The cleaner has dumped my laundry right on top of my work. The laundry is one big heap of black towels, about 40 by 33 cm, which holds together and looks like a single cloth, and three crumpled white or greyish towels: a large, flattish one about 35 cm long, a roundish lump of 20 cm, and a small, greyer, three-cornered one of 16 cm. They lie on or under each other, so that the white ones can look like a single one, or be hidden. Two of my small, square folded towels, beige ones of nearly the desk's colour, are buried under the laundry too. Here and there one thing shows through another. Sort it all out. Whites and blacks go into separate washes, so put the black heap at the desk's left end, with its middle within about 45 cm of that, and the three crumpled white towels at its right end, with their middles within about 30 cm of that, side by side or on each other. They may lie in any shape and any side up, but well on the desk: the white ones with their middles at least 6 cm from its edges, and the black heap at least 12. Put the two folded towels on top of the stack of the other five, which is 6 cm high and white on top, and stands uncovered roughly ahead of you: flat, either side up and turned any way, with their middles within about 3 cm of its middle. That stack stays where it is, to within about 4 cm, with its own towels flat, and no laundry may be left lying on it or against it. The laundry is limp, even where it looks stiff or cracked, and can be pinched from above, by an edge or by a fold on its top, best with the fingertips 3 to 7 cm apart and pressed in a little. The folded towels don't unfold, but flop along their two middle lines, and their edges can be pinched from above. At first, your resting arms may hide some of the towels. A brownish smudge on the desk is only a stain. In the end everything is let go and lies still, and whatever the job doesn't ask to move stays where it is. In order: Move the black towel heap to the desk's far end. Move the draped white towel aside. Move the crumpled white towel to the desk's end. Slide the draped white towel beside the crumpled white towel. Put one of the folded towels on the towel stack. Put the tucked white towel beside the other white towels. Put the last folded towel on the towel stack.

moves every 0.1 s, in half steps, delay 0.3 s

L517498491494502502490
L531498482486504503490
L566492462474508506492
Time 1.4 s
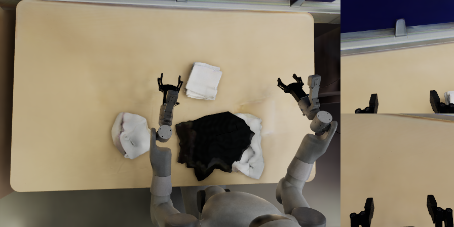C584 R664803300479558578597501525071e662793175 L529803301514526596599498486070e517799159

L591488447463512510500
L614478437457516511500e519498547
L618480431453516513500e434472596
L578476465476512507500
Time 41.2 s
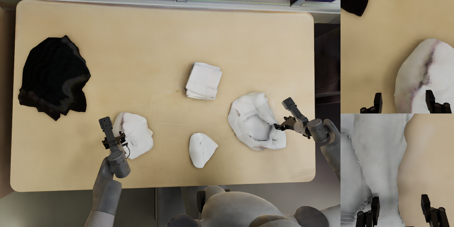C584 R672834249491598515585500553056e708743170 L468815233482593532593505537059e457721143

L524516493494500502500
L512506499
hold
hold
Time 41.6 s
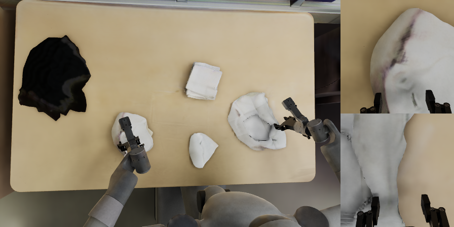C584 R672834248491599515585500553056e708743170 L481823228478595522592513536059e456726154

L502506502
L502512504
L502514506
L502514506
L504514506
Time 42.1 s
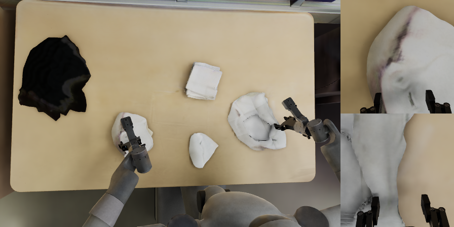C584 R672834249491598515585500553056e708743170 L482825229478595522593513535059e456727156

L504512504
L502512502
L502514500
L502516500
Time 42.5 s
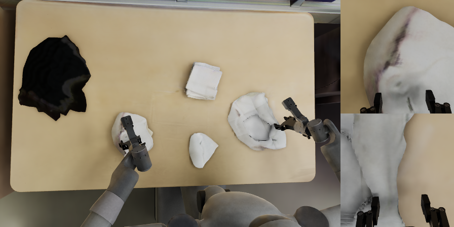C584 R672834249491598515585500553056e708743170 L482827229478595521593513535059e456728157

L502516500
L502516500
L502516500
L502512502
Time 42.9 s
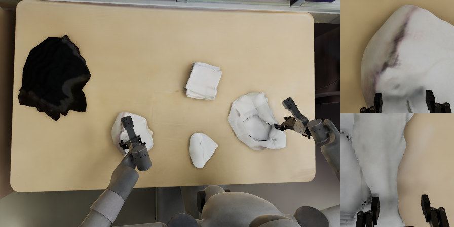C584 R672834249491598515585500553056e708743170 L482830229478595522593513535059e456729159

L502514500
L500500500
L500500500
hold
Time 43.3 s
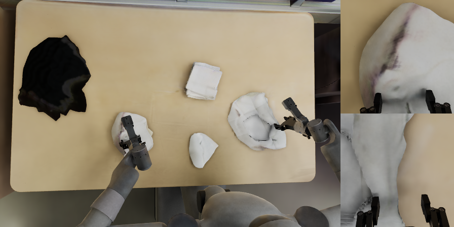C584 R672834249491598515585500553056e708743170 L482832230478595522593513535060e456730160

hold
L502506502
L502510502
L502510500502500500460
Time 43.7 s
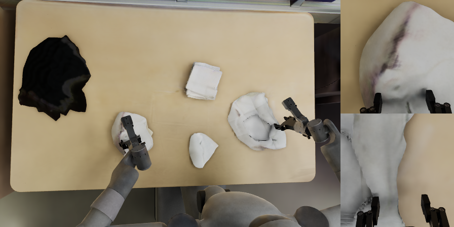C584 R672834249491598515585500553056e708743170 L482832230478595521593513535060e456730160

L502512498500500500460
L500512494498500500460
L500510494498500500469
L502510494498500500481
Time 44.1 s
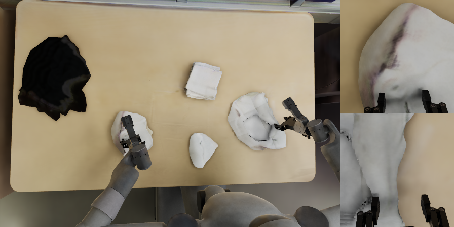C584 R672834249491598515585500553056e708743170 L482833231478595523593513535041e456730160

L502512494498500500482
L502510494498500500482
L502508494498500500482
L502508494
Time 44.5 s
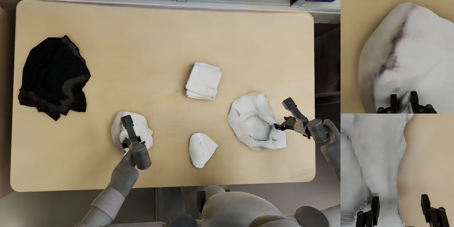C584 R672834249491598515585500553056e708743170 L482834231478595523593513535019e456731161

L502508494
L502506494
L502506494
L502506494
L502506494
L502506494
L502506494
L502506494498506498490
L502506494496512498490
L502508494494524498490
L502506494494536498490
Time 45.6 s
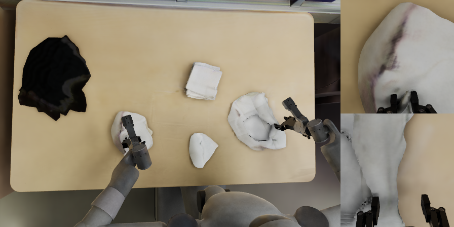C584 R672834249491598515585500553056e708743170 L482834231478595523593514534018e456731161

L502506494494538496490
L502506492494538496486
L502506492494526498487
L502506492494516498488
